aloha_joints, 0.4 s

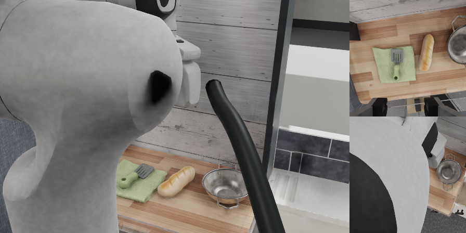R joints 4 -13 7 -165 9 141 56, 302 60 159, -20 3 -98, -15 -99 0, 40. Camera -254 -236 463, 83 35 -44, 39 -92 0
[0.065, -0.219, 0.123, -2.881, 0.152, 2.463, 0.986, 0.52]

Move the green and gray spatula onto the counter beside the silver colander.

[0.086, -0.053, 0.141, -2.862, 0.194, 2.571, 1.012, 0.53]
